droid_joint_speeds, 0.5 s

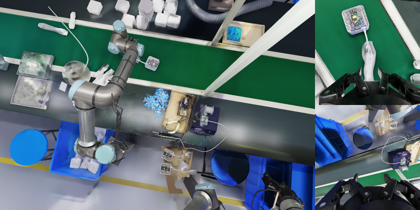R joints 45 -127 111 -95 -70 -42, 374 -442 428, 48 1 -87, -1 100 1, 88. L joints 104 -43 64 -111 -90 -64, 723 702 63, 0 0 -100, -98 21 0, 62. Camera 271 163 1338, 14 9 -99, 50 -87 0

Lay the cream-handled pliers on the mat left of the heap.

[0.00, 0.00, 0.00, 0.00, 0.00, 0.00, 0.00, -0.08, -0.05, 0.06, -0.02, 0.00, 0.08, 0.30]
